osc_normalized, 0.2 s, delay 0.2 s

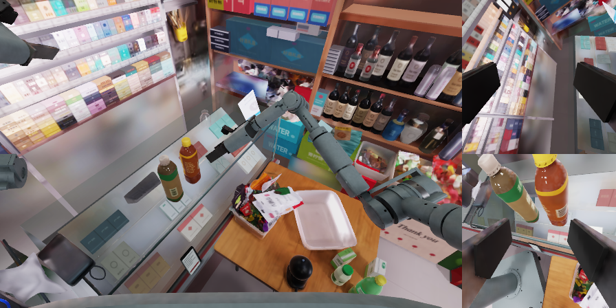R 569 52 590, 2 73 -69, 89 -32 -32, 67. L 531 420 977, 89 2 -45, -30 -70 -64, 88. Base. Camera 24 0 1125, 71 0 -70, -1 -100 0

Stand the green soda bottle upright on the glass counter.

[-0.077, -0.464, -0.316, 0.150, -0.016, -0.054, -0.50, 0.000, 0.000, 0.000, 0.000, 0.000, 0.000, -0.99, 0.000, 0.000, 0.000]
